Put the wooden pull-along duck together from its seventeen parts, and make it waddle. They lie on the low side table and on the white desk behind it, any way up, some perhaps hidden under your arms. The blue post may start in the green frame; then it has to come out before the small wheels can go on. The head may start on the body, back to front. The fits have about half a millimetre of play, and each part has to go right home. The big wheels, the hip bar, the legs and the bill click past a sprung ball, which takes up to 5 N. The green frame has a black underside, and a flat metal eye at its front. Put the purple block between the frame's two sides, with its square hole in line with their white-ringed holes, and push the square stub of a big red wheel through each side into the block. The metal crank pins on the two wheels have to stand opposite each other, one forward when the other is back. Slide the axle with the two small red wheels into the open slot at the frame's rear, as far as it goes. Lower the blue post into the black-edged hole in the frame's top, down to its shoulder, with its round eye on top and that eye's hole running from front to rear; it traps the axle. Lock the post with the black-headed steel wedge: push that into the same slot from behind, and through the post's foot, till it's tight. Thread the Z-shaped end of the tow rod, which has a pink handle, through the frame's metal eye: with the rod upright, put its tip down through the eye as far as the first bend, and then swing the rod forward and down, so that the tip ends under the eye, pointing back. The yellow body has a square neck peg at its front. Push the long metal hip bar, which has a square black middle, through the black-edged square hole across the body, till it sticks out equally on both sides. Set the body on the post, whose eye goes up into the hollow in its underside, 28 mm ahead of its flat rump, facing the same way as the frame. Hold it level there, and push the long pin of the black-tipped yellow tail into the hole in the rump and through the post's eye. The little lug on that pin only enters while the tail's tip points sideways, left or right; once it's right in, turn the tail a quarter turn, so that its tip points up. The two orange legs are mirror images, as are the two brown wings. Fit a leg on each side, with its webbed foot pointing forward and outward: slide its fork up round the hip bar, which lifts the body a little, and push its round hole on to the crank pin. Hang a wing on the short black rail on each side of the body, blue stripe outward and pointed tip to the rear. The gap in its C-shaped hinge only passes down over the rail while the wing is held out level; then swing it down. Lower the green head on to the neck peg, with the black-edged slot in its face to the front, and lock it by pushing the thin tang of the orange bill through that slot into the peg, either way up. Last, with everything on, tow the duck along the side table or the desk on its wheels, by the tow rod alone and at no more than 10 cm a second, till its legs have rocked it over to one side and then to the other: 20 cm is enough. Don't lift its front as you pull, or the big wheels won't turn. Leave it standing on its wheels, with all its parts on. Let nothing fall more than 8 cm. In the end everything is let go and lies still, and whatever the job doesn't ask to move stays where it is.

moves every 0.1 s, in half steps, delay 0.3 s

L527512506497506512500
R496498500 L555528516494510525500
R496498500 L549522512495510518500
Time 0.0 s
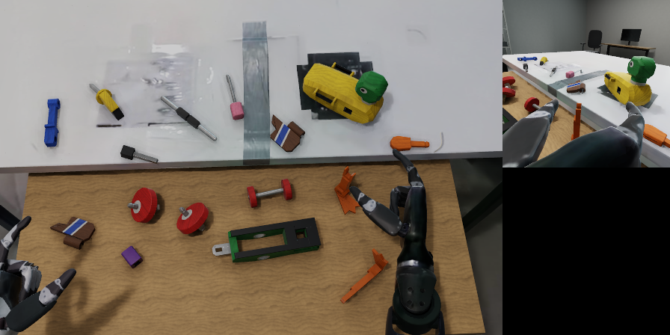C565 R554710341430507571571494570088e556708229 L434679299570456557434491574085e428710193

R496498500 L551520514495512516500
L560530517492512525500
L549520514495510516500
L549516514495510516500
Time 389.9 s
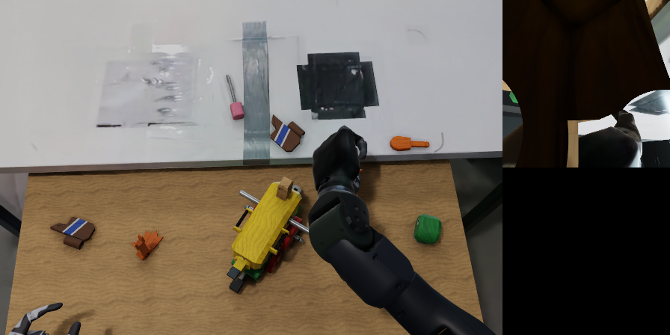C565 R547716348558577527458500591034e573688264 L434706281564472572426501567033e417695171

R508514501
R508512503
R506508504
R504504502
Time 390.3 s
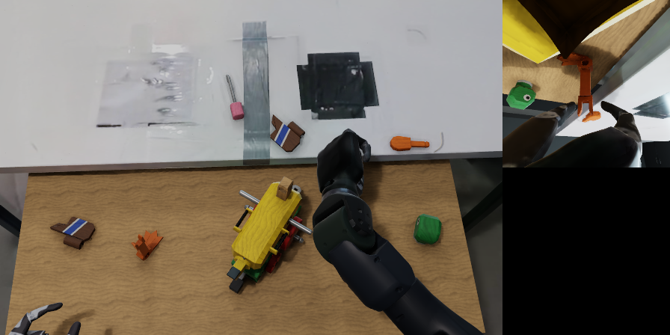C565 R548719348558577527458500591034e572690262 L434706281564472572426501567033e417695171

hold
R502498500500500502462
R502498500500500502462
R502498500500502500485e494506496
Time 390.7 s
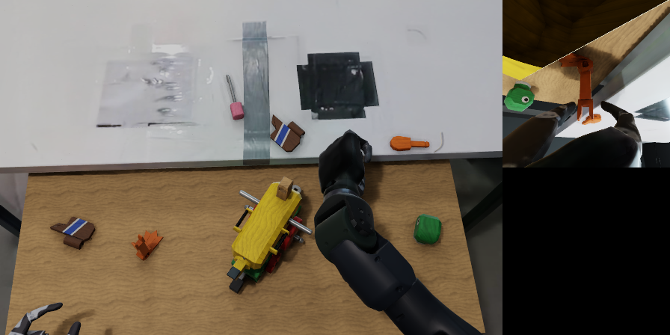C565 R549721348558577527458500591034e572690262 L434706281564472572426501567033e417695171

R500500500500500500485e492506497
R498500500500500502485
hold
hold
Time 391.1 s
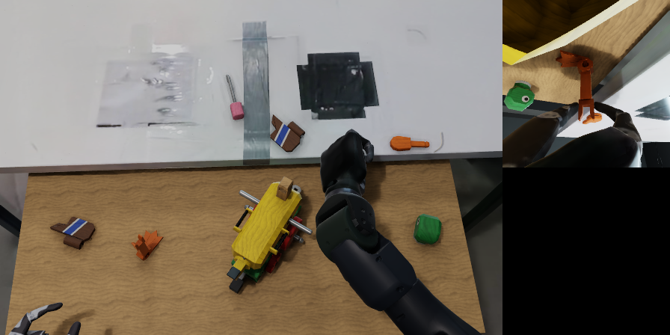C565 R550720348558577526459500591019e572691262 L434706281564472572426501567033e417695171

hold
hold
hold
hold
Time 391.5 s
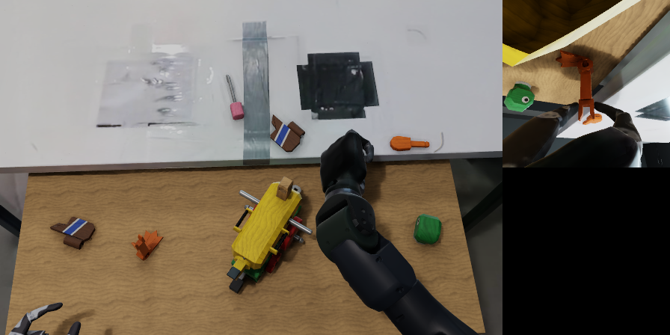C565 R550721348558577526459500591019e572691262 L434706281564472572426501567033e417695171

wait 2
R500478498500496498490
R500456494500494498490
R497460484500482500490
R498476478502470500490
R500488470502464500490
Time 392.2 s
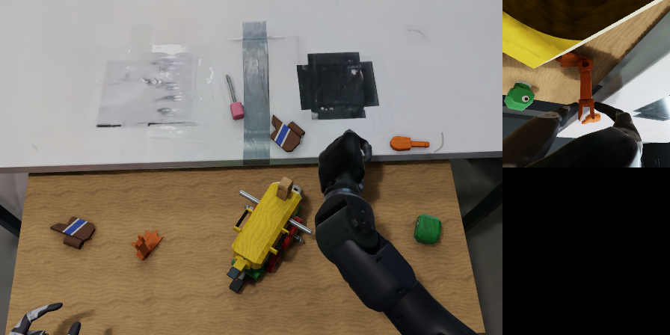C565 R548719348557577527457500590019e572691261 L434706281564472572426501567033e417695171

R503498464500464498490
R503500462500462498490
R501498464500462498490
R503498464500462496490
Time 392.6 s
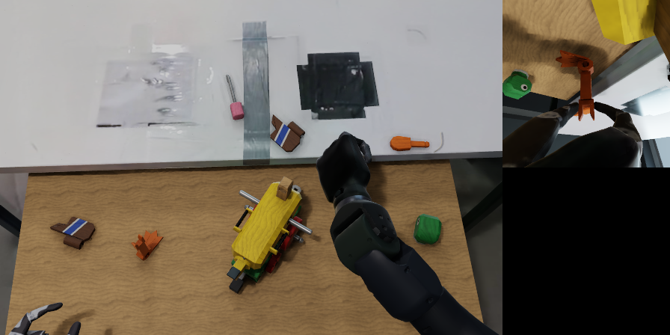C565 R546714344550578539439499580019e581689259 L434706281564472572426501567033e417695171

R503498464500462496490e573450490
R503498464500464498490e574440494
R508498467500464496490
R506490475502464496490
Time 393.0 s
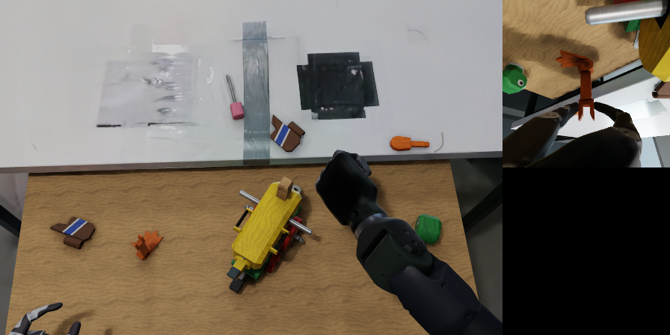C565 R544713337537578551420498560019e593685254 L434706281564472572426501567033e417695171

R504492474502462496490
R502496470500462498490e549432506
R504498472500464498490e545426513
R508496477502464494490
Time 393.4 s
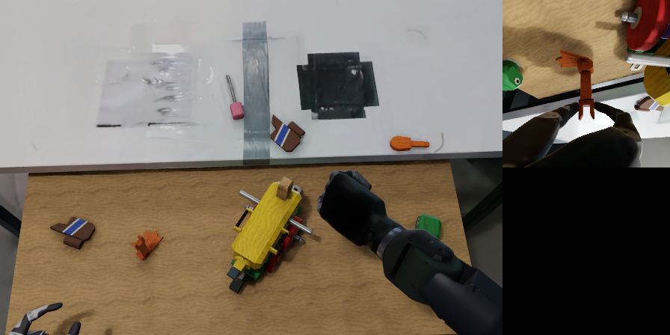C565 R542713331522577560407498536019e604675252 L434706281564472572426501567033e417695171

R506494479502464496490
R504496476502464496490
R504502474502464496490e517444519
R502502474500464498490e514440525
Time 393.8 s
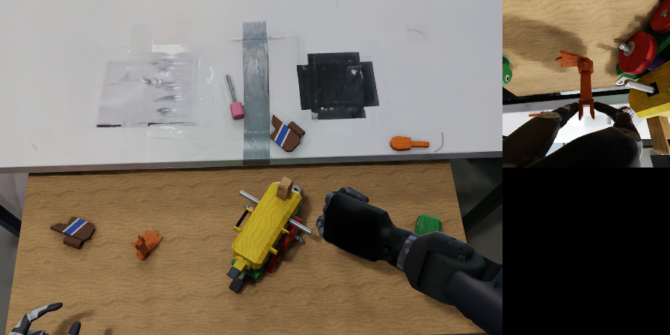C565 R540712324504577563400498509019e611665253 L434706281564472572426501567033e417695171

R504498478502464496490
R503494482504464496490
R498498480502464498490
R496502476500464498490e493458535
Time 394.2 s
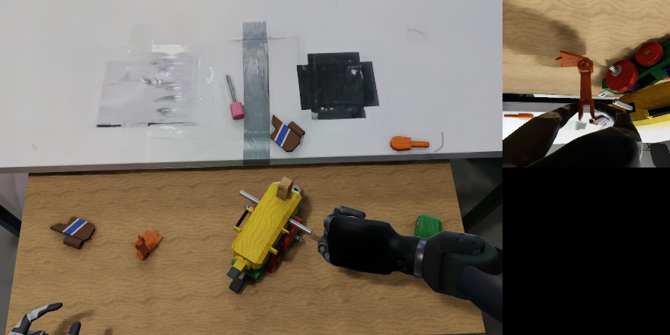C565 R538713317487578562402498482019e613657256 L434706281564472572426501567033e417695171

R494502476500464498490e489454541
R494498480504462498490
R493496485506462500490
R489498483504464500490
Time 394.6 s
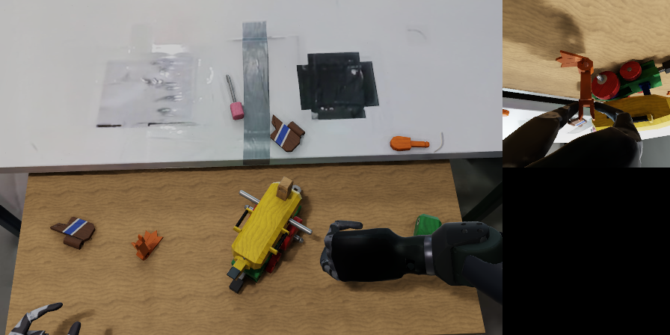C565 R537714310471578556410497456019e613652260 L434706281564472572426501567033e417695171

R488500479502464500490e475472542
R491498491502478500490e479468536
R496502494502480498490
R495502492502480500490
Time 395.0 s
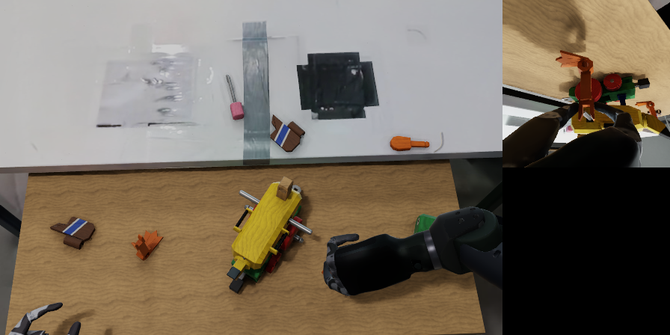C565 R535714305457577548425498434019e610648265 L434706281564472572426501567033e417695171

R496504494502484500490
R496508498502492500490e485490517
R498512502e487490517
R500514502
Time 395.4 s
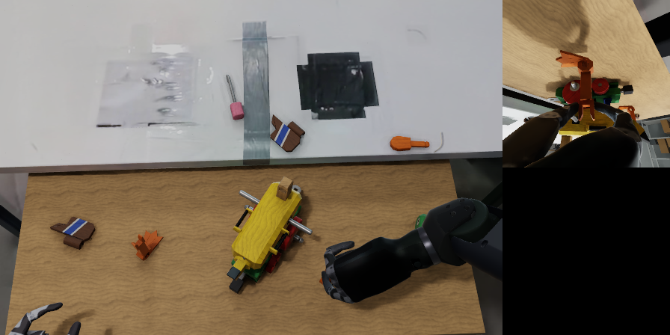C565 R534714302451577541435499424019e607645270 L434706281564472572426501567033e417695171

R500514502
R498510502
R500506502
R500504502
